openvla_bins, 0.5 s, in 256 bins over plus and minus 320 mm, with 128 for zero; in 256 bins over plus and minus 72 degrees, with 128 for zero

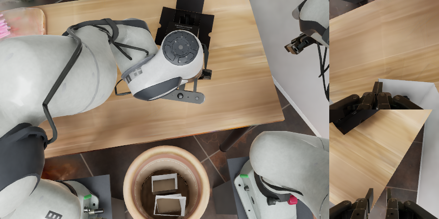R 374 -189 902, -20 9 98, 75 -63 21, 26. L 76 -102 938, 12 4 99, -98 -14 12, 3. Camera 1013, 0 -31 -95

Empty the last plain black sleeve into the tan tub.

128 128 128 128 128 128 77 129 117 118 108 125 128 0
